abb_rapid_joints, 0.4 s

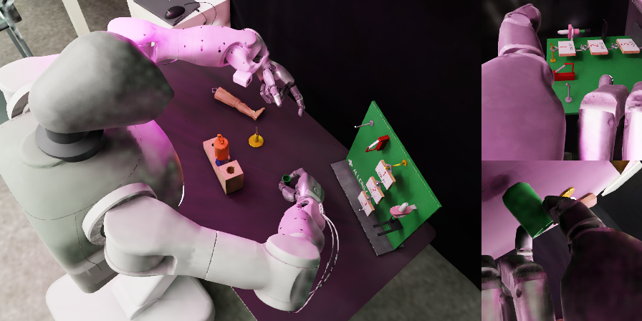R joints 80 -50 -35 76 -54 -24 21, 472 -173 45, 2 70 -72, -100 6 4, 23, tips -47 -80 198, -45 -113 197, -26 -78 97, -6 -81 91, 13 -87 80. L joints 83 -16 0 47 -16 37 -16, 530 -76 264, -56 -81 -18, 63 -27 -73, 84, tips -61 51 195, -65 152 194, -28 80 95, -8 83 91, 11 89 81. Camera -20 -527 1156, 33 39 -86, 77 -64 0
T_ROB_R: MoveAbsJ [79.9,-49.6,-35.4,76.4,-54.0,-24.3,20.8], vmax, fine, tool0;
T_ROB_R: g_MoveTo 22.9;
T_ROB_R: Set_thumb [-46.8,-80.4,197.7];
T_ROB_R: Set_index [-44.8,-112.9,197.4];
T_ROB_R: Set_middle [-26.1,-78.3,96.7];
T_ROB_R: Set_ring [-6.4,-81.0,91.1];
T_ROB_R: Set_little [12.7,-87.3,80.0];
T_ROB_L: MoveAbsJ [83.4,-15.6,-0.1,46.9,-16.4,36.7,-15.6], vmax, fine, tool0;
T_ROB_L: g_MoveTo 84.2;
T_ROB_L: Set_thumb [-61.0,51.4,194.6];
T_ROB_L: Set_index [-64.9,151.9,194.2];
T_ROB_L: Set_middle [-27.8,80.3,94.8];
T_ROB_L: Set_ring [-8.5,82.7,90.6];
T_ROB_L: Set_little [10.6,88.9,80.5];

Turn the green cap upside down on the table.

T_ROB_R: MoveAbsJ [79.5,-49.0,-35.5,75.5,-53.9,-24.2,20.7], vmax, fine, tool0;
T_ROB_R: g_MoveTo 0.0;
T_ROB_R: Set_index [-44.8,-112.8,197.4];
T_ROB_L: g_MoveTo 85.8;
T_ROB_L: Set_thumb [-61.0,52.0,194.7];
T_ROB_L: Set_index [-64.8,151.7,194.3];
